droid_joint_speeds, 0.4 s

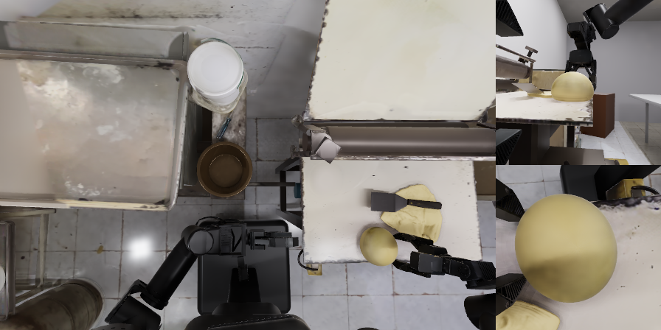R joints 74 -50 -48 -103 5 -19 63, 115 -503 10, 5 30 -95, 99 -16 0, 65. L joints 8 16 -32 -96 -103 -55 23, 157 -175 50, 0 -100 0, -1 0 -100, 103. Camera 302 7 931, 11 -2 -99, 0 -100 2

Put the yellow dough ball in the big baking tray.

[0.01, 0.03, 0.01, -0.12, 0.00, 0.11, 0.00, 0.37, -0.06, 0.02, -0.11, 0.04, 0.05, 0.09, -0.02, 0.00]
